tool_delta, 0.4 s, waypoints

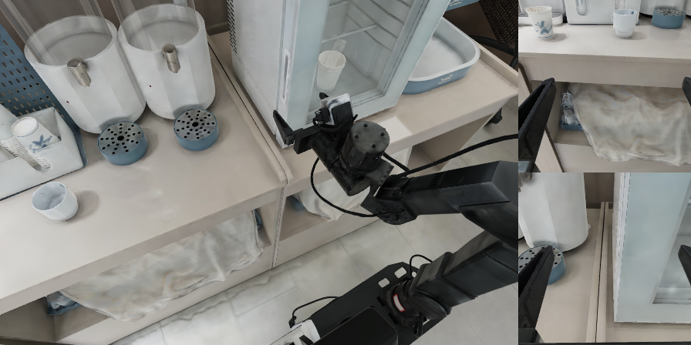R 83 434 425, -45 -1 89, 89 0 45, 101. L -288 545 -92, -50 -2 86, 86 -1 50, 101. Camera 666, 0 84 54, 100 0 0

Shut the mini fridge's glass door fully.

done
